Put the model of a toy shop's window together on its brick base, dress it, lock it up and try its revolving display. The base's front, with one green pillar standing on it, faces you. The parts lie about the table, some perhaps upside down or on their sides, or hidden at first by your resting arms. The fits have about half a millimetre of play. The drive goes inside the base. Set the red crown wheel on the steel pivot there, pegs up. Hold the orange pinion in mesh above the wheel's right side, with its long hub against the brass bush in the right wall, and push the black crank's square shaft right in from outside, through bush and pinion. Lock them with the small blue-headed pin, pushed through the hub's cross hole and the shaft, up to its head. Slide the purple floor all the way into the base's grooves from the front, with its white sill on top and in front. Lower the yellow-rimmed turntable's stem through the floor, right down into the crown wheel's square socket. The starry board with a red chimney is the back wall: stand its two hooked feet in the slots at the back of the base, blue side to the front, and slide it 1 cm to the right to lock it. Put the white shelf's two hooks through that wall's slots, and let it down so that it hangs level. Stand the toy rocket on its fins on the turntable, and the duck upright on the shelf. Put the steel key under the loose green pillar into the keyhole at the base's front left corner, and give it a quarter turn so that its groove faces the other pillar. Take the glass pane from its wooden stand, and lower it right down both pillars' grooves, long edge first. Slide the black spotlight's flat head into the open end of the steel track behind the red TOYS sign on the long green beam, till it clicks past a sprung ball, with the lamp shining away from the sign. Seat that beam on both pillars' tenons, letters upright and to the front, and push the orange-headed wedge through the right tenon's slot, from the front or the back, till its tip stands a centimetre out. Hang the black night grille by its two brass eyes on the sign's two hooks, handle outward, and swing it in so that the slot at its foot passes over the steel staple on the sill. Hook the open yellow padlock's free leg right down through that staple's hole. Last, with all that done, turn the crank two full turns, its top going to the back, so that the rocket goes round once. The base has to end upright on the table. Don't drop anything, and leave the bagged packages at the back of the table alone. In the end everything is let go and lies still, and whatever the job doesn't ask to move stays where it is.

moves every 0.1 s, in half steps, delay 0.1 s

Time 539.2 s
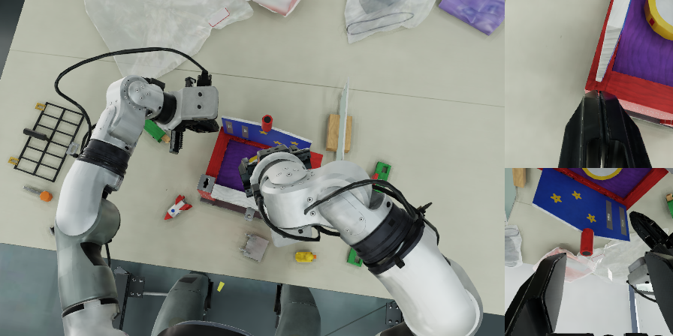C576 R507651287488588546405504468055e548613241 L486688311564577499498500400000e446649268

R495538433495452496500 L497496502
R495550433495452496500 L497496502
R496558435496452498500 L499498503
R495566440496454498500 L501496502
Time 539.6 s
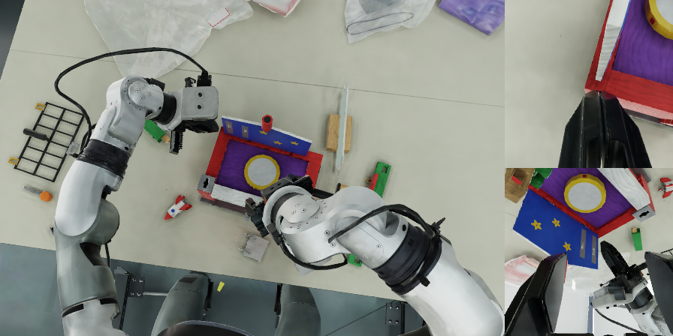C576 R507658277479589540415504447055e554617239 L486689311564577499499500400000e446649268

R497568446498456497500 L501496502
R496548462501468497500 L501494502
R499550470501472497500 L501496502
R499560470499470498500
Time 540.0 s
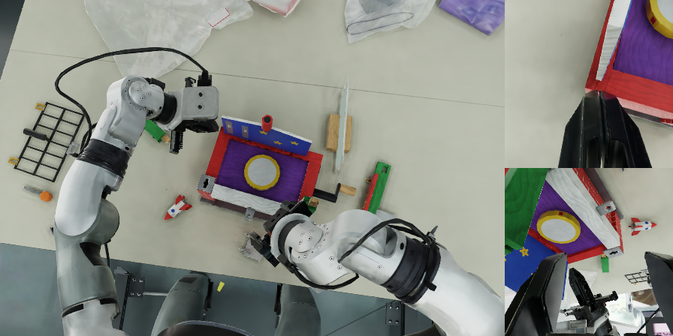C576 R507668269472590533429503430055e559624239 L486688311564577500499500400000e446649268

R499554474497476499500e515552507
R498556479502474499500e513556508
R496562481502472499500
R499554484502476499500
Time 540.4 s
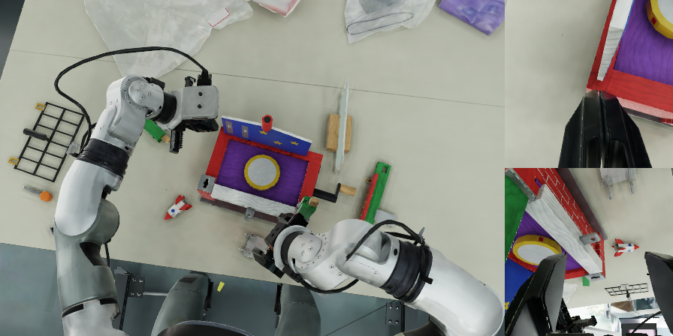C576 R507679265468591526440502420055e561632240 L485688311564577500499500400000e446649268

R498554487502478499500
R498556487500480500500
R498560487500480500500
R500536493502486499500
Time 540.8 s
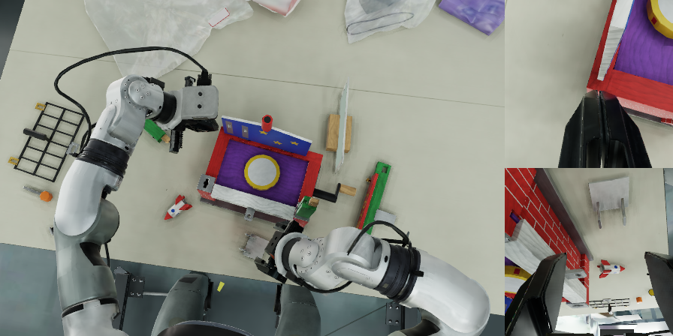C576 R507691262464591521450501413055e562641240 L485688311564577500499501400000e446649268

R499528496502488499500
R498528494500490500500
R497532492500490500500
R497526492500490500500 Le504490502
